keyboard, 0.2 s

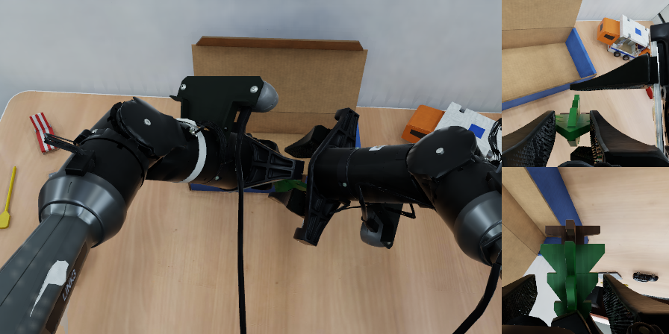R 48 495 320, -57 70 43, -35 27 -90, 59. L 25 474 322, 59 71 38, 79 -43 -43, 31. Camera 655, 0 83 56, 100 0 0

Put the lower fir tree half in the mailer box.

R> a3 f5 w2 L> x31
